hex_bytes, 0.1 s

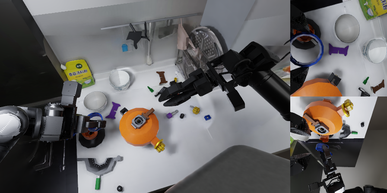R 65 477 302, -84 49 -22, -48 -87 -13, 40. L -210 613 291, 15 88 45, 98 -8 -18, 76. Camera 766, 0 83 56, 100 0 0

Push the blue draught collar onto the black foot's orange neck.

8008008008008008009037E37C481C82D7EE7C9A20
